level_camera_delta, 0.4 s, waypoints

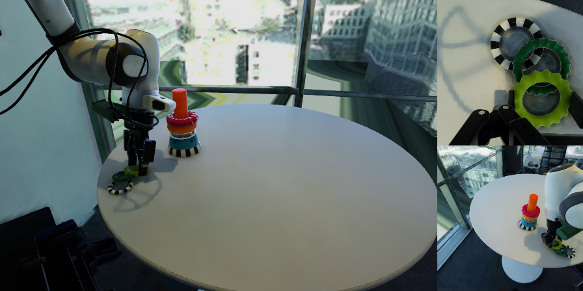R -229 395 613, -14 96 -24, -65 9 76, 62. Camera 410, -1 47 88, 100 2 0

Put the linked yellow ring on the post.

R500501500499500501460
